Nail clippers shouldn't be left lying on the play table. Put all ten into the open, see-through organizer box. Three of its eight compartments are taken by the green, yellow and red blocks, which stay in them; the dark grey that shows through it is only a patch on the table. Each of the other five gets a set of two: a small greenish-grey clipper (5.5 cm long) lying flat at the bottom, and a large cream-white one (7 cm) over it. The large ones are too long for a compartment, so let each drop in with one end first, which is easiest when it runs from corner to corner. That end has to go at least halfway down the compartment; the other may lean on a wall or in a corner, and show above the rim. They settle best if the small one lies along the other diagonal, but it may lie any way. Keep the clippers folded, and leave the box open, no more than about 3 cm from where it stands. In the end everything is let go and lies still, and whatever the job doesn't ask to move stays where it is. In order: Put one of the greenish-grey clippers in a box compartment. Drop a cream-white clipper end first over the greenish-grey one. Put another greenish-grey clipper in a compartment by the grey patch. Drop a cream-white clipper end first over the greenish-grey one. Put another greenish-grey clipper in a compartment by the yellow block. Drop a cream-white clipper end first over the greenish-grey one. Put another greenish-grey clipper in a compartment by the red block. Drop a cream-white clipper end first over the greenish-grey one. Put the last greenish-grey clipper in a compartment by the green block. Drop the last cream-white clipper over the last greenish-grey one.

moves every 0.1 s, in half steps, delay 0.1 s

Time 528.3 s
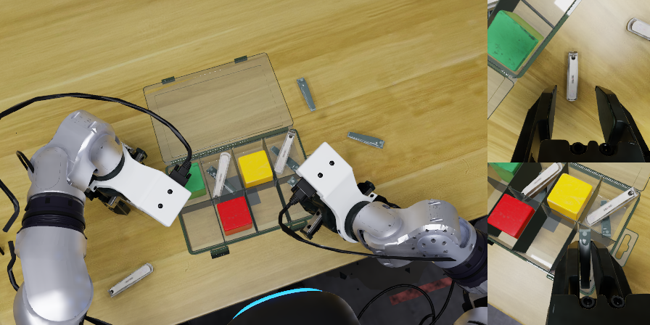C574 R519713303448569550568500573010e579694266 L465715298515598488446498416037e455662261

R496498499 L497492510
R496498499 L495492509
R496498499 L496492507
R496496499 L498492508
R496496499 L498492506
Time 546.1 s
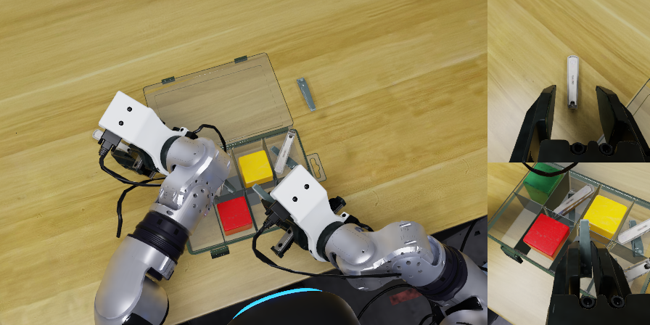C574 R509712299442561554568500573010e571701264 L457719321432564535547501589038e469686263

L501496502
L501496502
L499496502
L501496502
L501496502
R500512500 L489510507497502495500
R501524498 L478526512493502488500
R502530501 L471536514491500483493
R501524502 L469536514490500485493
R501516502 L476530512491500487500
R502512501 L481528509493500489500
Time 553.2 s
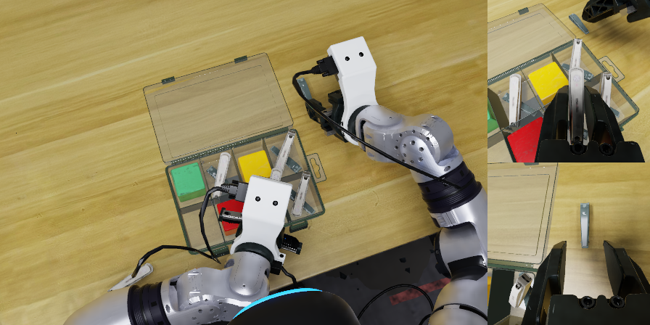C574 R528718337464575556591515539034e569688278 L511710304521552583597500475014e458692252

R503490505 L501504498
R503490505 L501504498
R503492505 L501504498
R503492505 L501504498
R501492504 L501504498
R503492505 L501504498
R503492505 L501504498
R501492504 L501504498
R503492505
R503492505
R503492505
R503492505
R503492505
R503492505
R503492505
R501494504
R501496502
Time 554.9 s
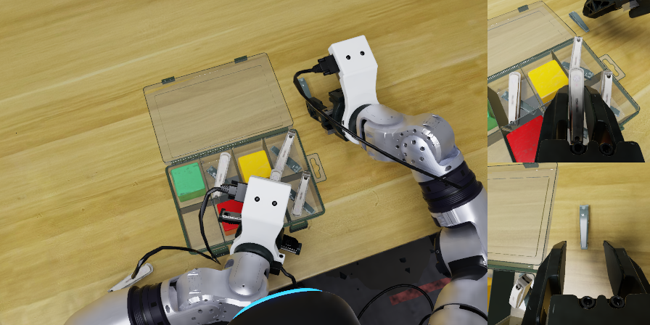C574 R528718337464575556591515538034e570688279 L511710303521553582597500475014e458693252

hold
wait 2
R494516515500504500500 L501514502502498501490
R487534530 L501526502
R485546535500506500494 L501530504
R488548532499504498494 L499524504
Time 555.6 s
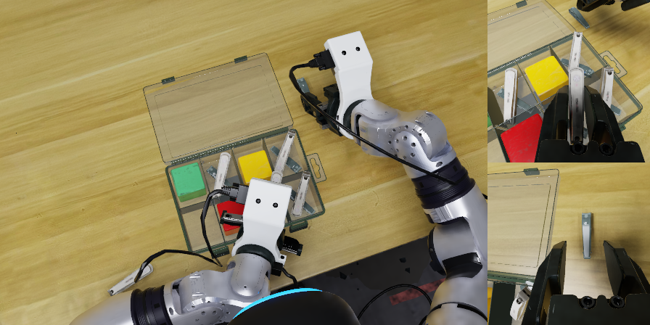C574 R526720340464574557591516537033e567688280 L512713303521553583597500476014e459694251

R489538524 L499516502
R492532519 L502510501
R495526511 L502506501
R496520507 L500504500
R497514503 L500502500500500500514
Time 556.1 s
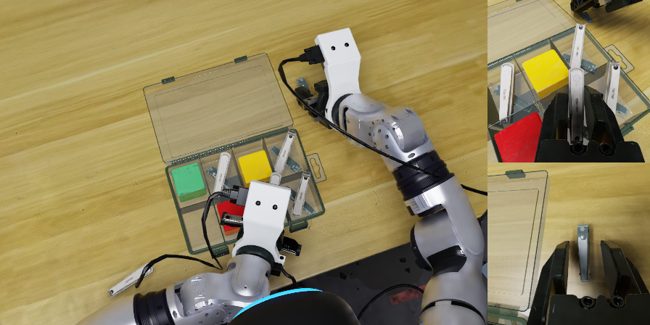C574 R524727345465574557592516535029e562688282 L512716304520552583597500476014e459695250

R496510501 L500500500500500500510
R497510497501500498488 L500500500500500500508
R497510495499500498488
R497510495499498498493
R496508493
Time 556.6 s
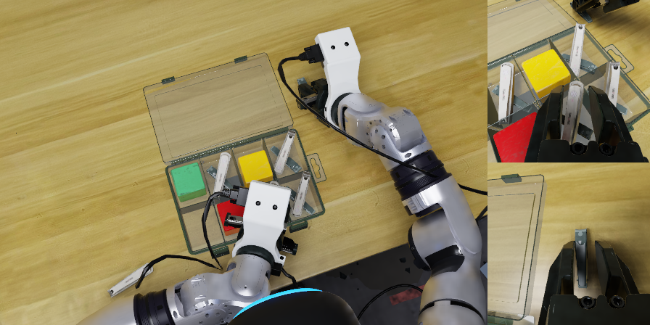C574 R525727346466573559593516535018e562688282 L512716304520552583597500476024e459695250

R495508494
R495508494
R496508493498498499482 L501478498
R497508495498498499482 L500458500
R497506495498498499490 L483456487496510501500
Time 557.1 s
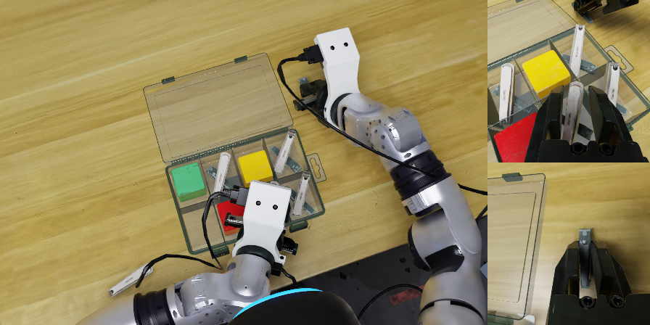C574 R524727346465574558592516535011e562688282 L512716304520552583597500476024e459695250

R497506495499498498490 L461470476491520503500
R497480497501500498490 L442486464486532504500
R497452497 L445488459487540502500
R488426490505498504490 L450490458489538503500
R481414486511496505490 L459492461489536501500
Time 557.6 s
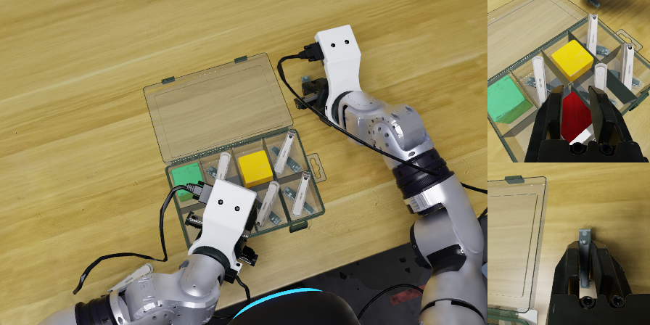C574 R525725345467574558593514535011e562687282 L501711299529558576593502463024e447685245

R478428481511494505490 L468494468491528502500
R467448463508490502490 L464496473491526502506
R460464446506488500490 L464496475493526504506
R448468435507484498490 L455498476494524507500
R445476432507482498490 L453500476494524507500
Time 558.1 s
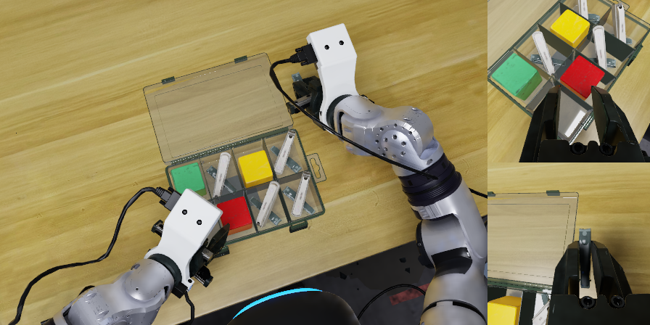C574 R519711339463570562591513540011e564688281 L492711291545565561580499441029e438673233

R444486429505482497490 L452502478494524507500
R444496427503480497490 L452500479496524505500
R461498449501486498490 L466498488499514504500
R463502449501486496490 L464500487498514506505
R457508439502484494490 L463500485496518505505
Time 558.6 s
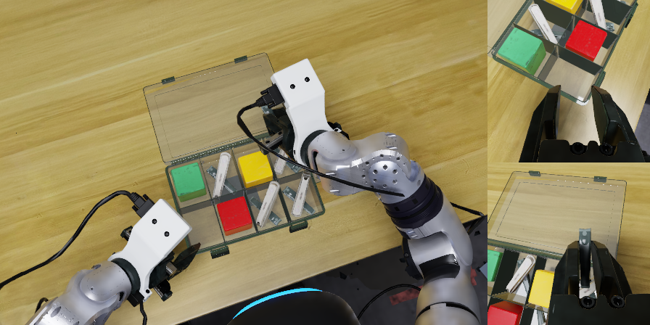C574 R509708327458568560586509550011e560692279 L484712285552570549569499428030e436666226

R445510425502480494490 L447504480495520509500
R462508447501486496490e472522488 L462504487496514505500
R462508445501486496490e472522488 L461506484496514507500
R459510440502484494490 L458508481496516507500
R451510427502482494490 L446510478495520509500
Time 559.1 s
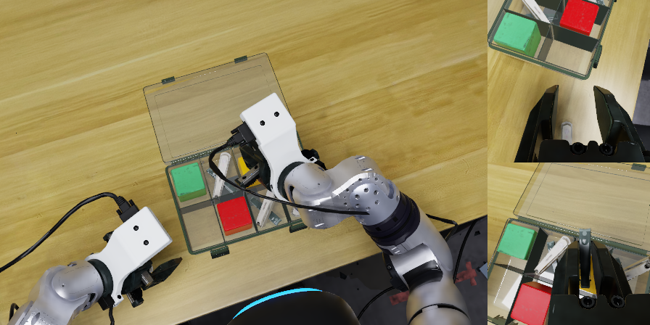C574 R501708315454568557581506558011e555696277 L477712281556573539558499418033e436663223

R462512445501486496490 L461506484498514508500
R462514445501486496490 L459508484498514508505
R462514445501486496490 L460508482498514508505
R457514439501486496490 L455510483498514508500
R467512449501488496490 L460506486498512508500
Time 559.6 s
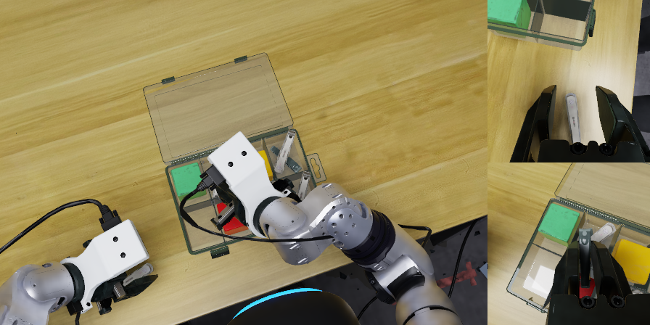C574 R492710304450568553575503567011e550699274 L470714277558576529545499411038e437662221

R477510464501492496490e494500500 L469504491498508506500
R480510469501492496490e499498502 L473504492498506506500
R480510469501492498490 L475504493
R478508468500492500490 L478504491499502504500
R481506473500492500490 L481502494499502504500
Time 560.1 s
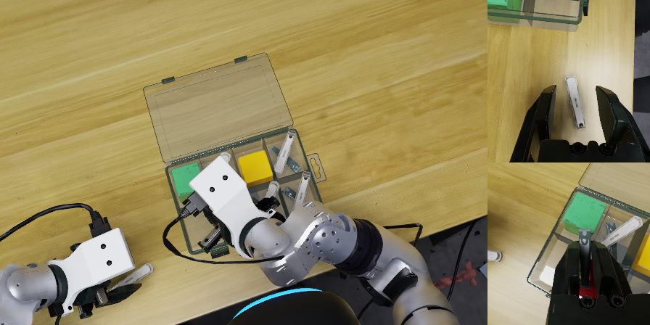C574 R488711298449569552571500570011e548700274 L465715274558578523538499408038e437662221

R484508476501494498490 L480502496499502504500
R486508477 L480502496499502504500
R486508477501494498490 L482500497
R489508480e499498502 L484500497499502502500
R492506483e501496502 L486500498
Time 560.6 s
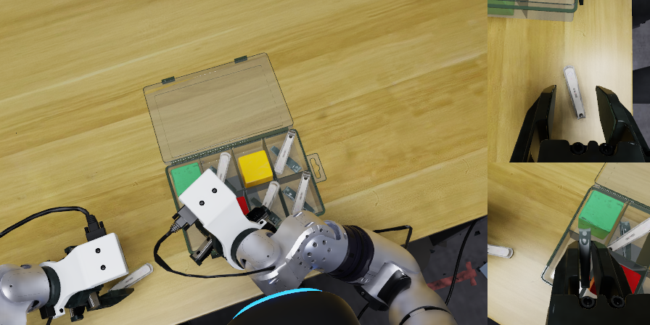C574 R486712295448568551569499572011e546700273 L463716273557580520534499406038e437662221

R492502485 L488500499
R493502488 L491498502
R495502490 L491498502
R495502490 L491500502
R495502490 L491500502
R495502490 L491498502
R495502490 L493498502
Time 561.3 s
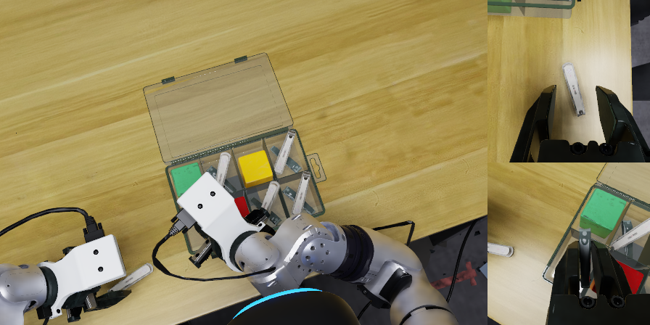C574 R486712294448568551569498572011e547700274 L462716272557580519533499405038e437662221

R496502493 L493498502
R496500493 L493498502
R496500493 L491498502
R496500493 L491498502
R496500493 L493498502
R496500493 L493498502
R497502495 L493498502
L493498502
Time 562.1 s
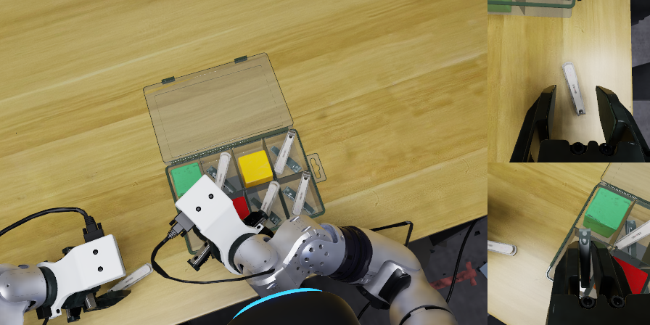C574 R485712293448569551568499573011e547700273 L462716273557580519533499406038e437663221

L496498501
L496498501
L496498501
L496498501
L496498501
L494498500
L496498501
L496498501
L496498501
R501514498 L499518502501490496500
R499528496500498500490 L503538505503486490500
R499530498 L507546506503486488500
R499524502 L507542511505488491500
R501516502 L503532509504492495500
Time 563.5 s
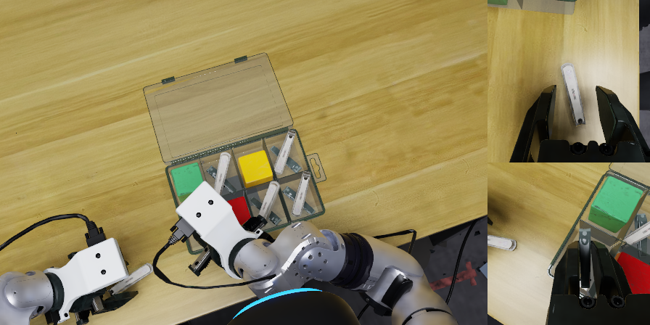C574 R485717292447569549567500574011e548702272 L464722273560577523538498407038e436666222

R501514502 L504528507503496497500
R501510502 L499522504
R501506502 L498518501
R501504502500500500514 L494512500
R501504502500500500507 L494510500
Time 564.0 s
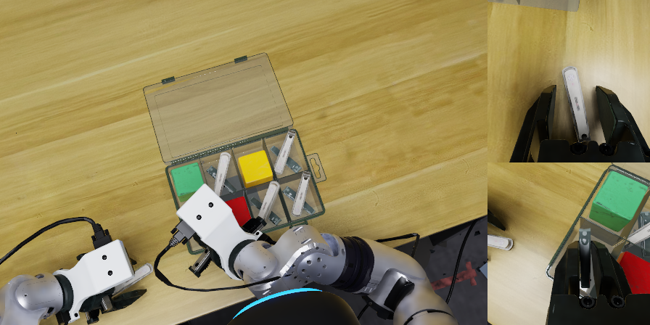C574 R485719292446568549567499574011e549702271 L466727274562575525539499408038e437670223

R503504503500502500505 L492508500500498500484
R504502501 L492508498500496500484
L490508497498496501490
L490508499497494503500
L490508499497494503500
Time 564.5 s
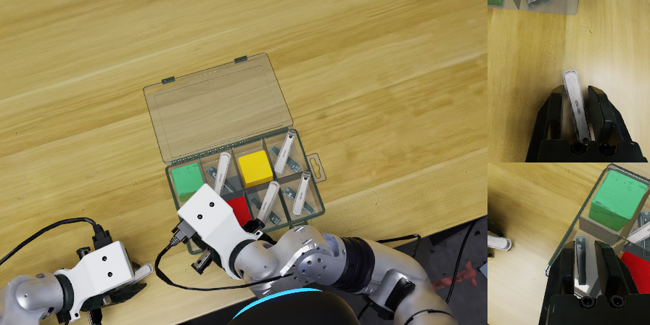C574 R485719292446568550568500574018e549702271 L466727274563573526538500407023e437671223

L490508499497494503500
R500486500 L490508499497494503478
R500472500502500501500 L490508499497494503478
R505460504508498509500 L490506499497494503487
R510456507512500516500 L492504500497494503487
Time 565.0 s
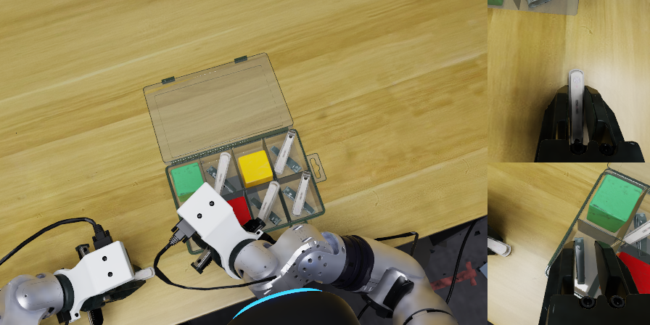C574 R485717292446568551568499573018e549702271 L466727274563573526538500407014e437670223

R535462517514504517507 L495482503497494503487
R556468529513508514507 L499460504498494501490
R547476524510506509505 L501462504
R546482526507506506509 L513456514504486495490
R556490529503506505509 L519456520504476493490
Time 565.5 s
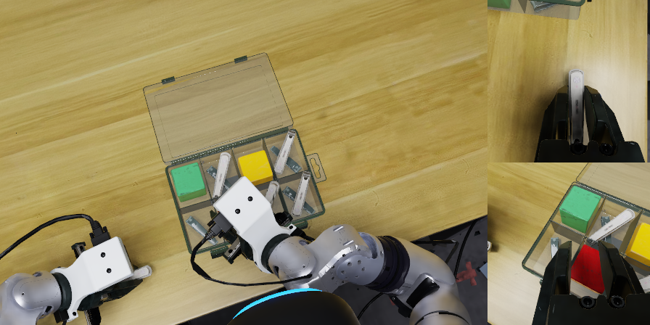C574 R493711296443559557570499571026e558702270 L466723274561575526541499409014e436667222

R551494525501506502505 L515462519504478495490
R550492523501506502509 L520460523504474493490
R555492527499506502508 L521452527506468493490
R551496525500506500505 L517458522506474493490
R551492525501506502509 L522458523504472493490
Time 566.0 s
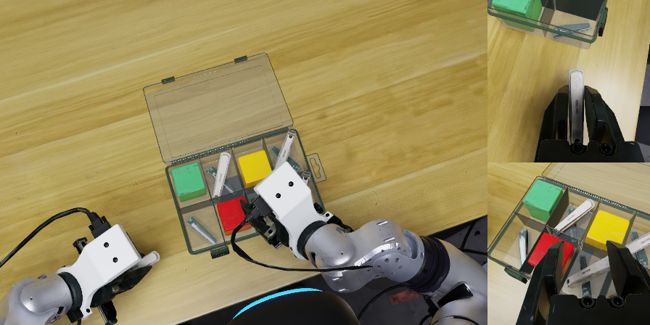C574 R506710301446559560574499568039e569699268 L470716278558572539556499417014e437662220

R559494528501508502509 L525454528504468495490
R552496528502508501505 L519462520503474497490
R553490532503508503509 L525466522501472496490
R561492535503508503509 L527466529503466497490
R555494531502510501505 L524470524502474499490
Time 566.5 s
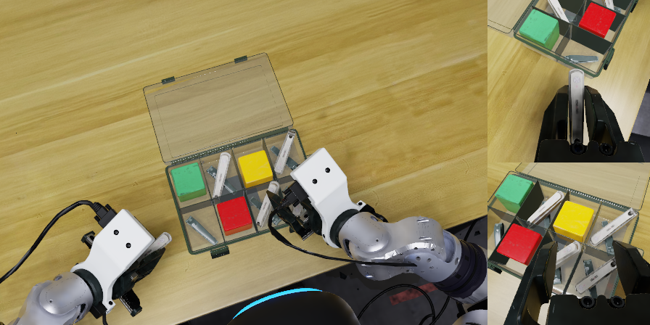C574 R516711305447559561576500565053e578696264 L475708283550569552572500430014e437659220

R554488535504510501509 L529480523501472498490
R564492538502510501509 L532484532501468498490
R561496535502510499505 L530488526499474498490
R560492537504510501509 L526498526498472499490
R564490538504510501508 L526504531499466502490
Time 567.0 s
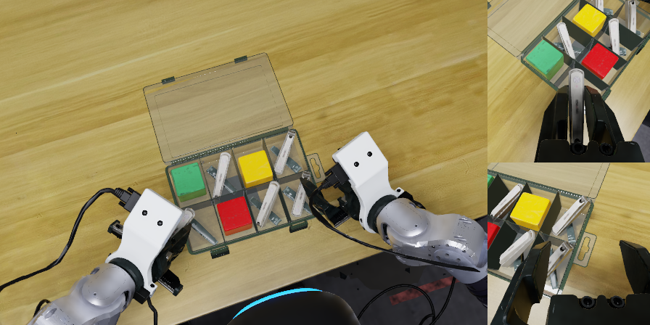C574 R528711310450559563579501562065e586691258 L482704289540567562584500446014e437664227

R561494535502510499505 L530502526500474500490
R555490533504510499509 L514518515495476503490
R550492529504510501509 L502526513497476503490
R552494528504510499506 L509528513500478500490e513546525
R545492526504508499500 L502522513502478501490e513540519
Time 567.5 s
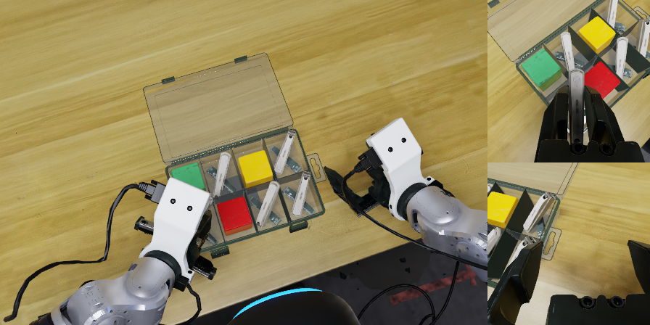C574 R538711315453559566582501558079e590688255 L488707294529568567592499461014e439672236

R536492521502506499500 L499512512502484501490
R532492520502506499500 L494504515503486503490
R528494517502506499500 L493510508501490502490
R528496517503506497500 L496512505502490501490
R529496515503506497500 L496512505502490501490
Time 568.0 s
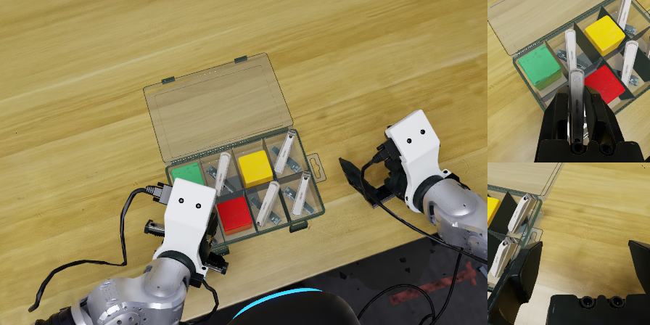C574 R543710318454558567583502556080e591686253 L489710295522568570595499470014e441678239

R529494515502506499500 L498512506502490501490
R529494515 L498512506502490501490
R523494515 L496508505501492502490
R517494511 L497502503
R514496508 L495500503
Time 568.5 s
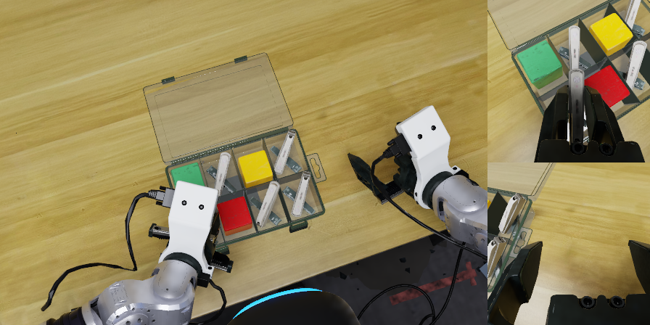C574 R546710319454558568584502555080e591686252 L489713295518568571597499476014e442681239

R512494508 L497498503
R512494508 L497498503
R512496508 L497498503
R512496508 L497496503
R512496508 L497496503
R512496508 L497498503
R513496506 L497496503
R509494505 L498496501
R509496505 L498496501
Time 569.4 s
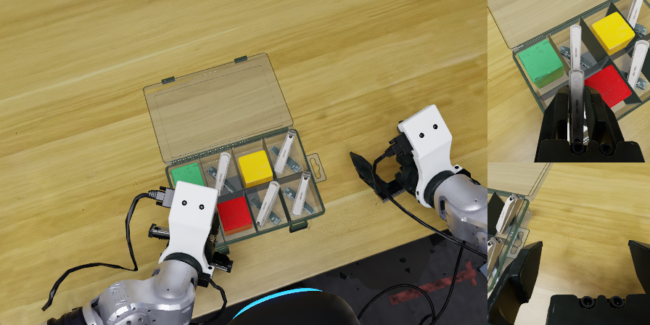C574 R547710319455558568584501554080e592685252 L489713295518568571597500476014e442681239

R507496504 L498498501
R507496504 L497496503
R507496504 L497496503
R507496504 L498496501
R507496504 L498496501
R505498504 L497496503
R504500501 L498496501
L498496501
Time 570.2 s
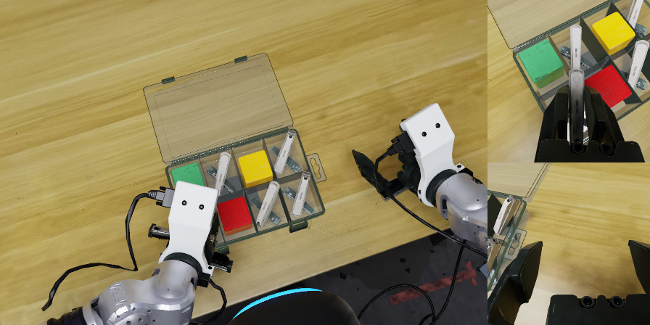C574 R547710320456558569584501554080e592685252 L489713295518568571597500476014e442681239

L497496503
L499496502
L499496502
L498496501
L499496502
L499496502
L499502504507500498490
L500506506514500496490
L500508508516500496490
L500504508518502497490
L502500507515502498490
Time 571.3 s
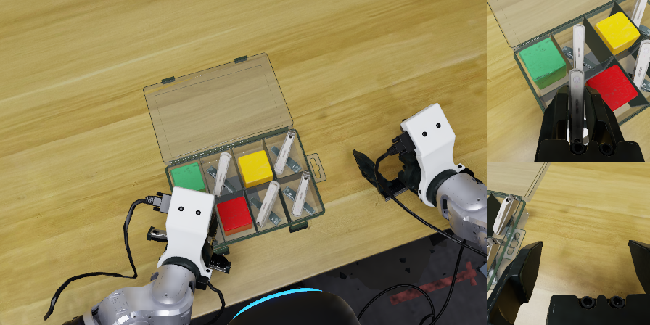C574 R548710320456558569584501554080e592685252 L489715296518565574597500477014e442683237

L501502504513500498490
L501500504509500498490
hold
L501498502
L499500502
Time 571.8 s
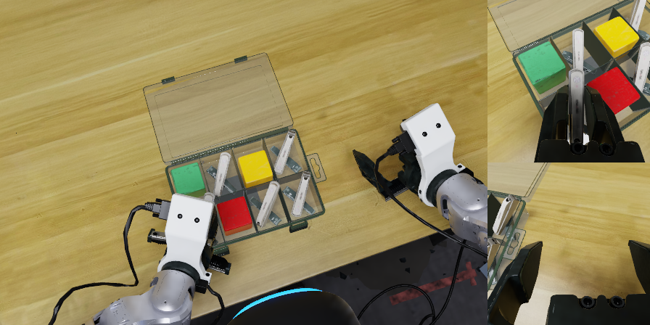C574 R548710320456558569584501554080e592685252 L489716297519559578597500476014e442685235

L500502500502500501514
L500502500502500501510
L500500500502500501508
hold
hold
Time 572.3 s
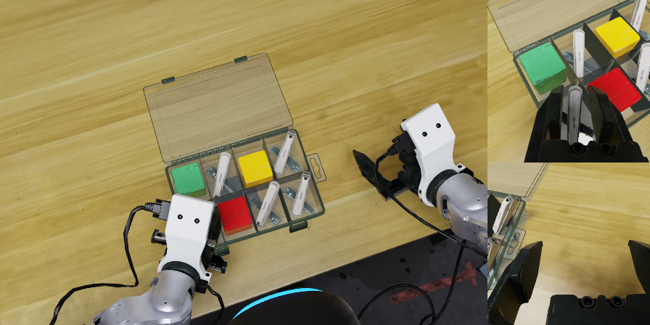C574 R548710320456558569584501554080e592685252 L489716297519558579597500476024e442685235

hold
hold
hold
L501482498
L501462498
L475456499498504499500
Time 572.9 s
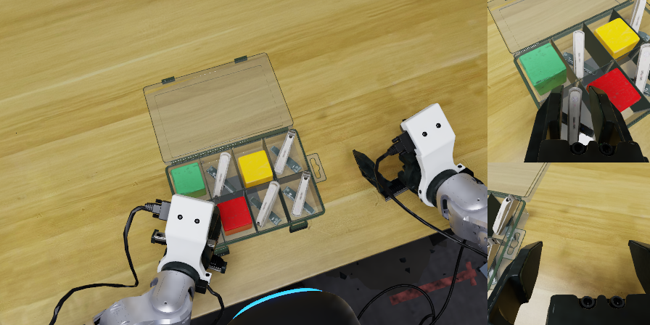C574 R548710320456558569584501554080e592685252 L489715297519558579597501476024e442684234

L448464499498506499500
L425478499498508499528
L425482501499508498528
L436486504499506498517
L441484508502506499531
